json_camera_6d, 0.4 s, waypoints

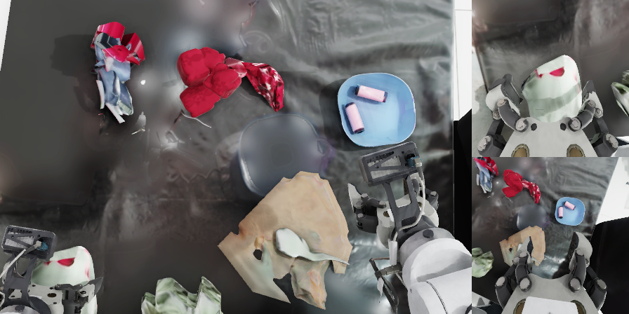R 196 33 978, -23 -55 81, 95 -29 7, 73. L -274 181 1094, 8 -34 94, 99 14 -3, 119. Camera 1129, 0 -23 -97
{"right": {"position": [0.196, 0.033, 0.978], "rotation": [-0.197, -0.785, -0.588, 0.954, -0.292, 0.071], "gripper": 0.073}, "left": {"position": [-0.274, 0.181, 1.094], "rotation": [0.119, -0.932, -0.343, 0.990, 0.138, -0.033], "gripper": 0.119}}

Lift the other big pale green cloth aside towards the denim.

{"right": {"position": [0.196, 0.034, 0.978], "rotation": [-0.196, -0.785, -0.588, 0.954, -0.292, 0.072], "gripper": 0.072}, "left": {"position": [-0.275, 0.182, 1.101], "rotation": [0.124, -0.932, -0.339, 0.989, 0.144, -0.032], "gripper": 0.072}}
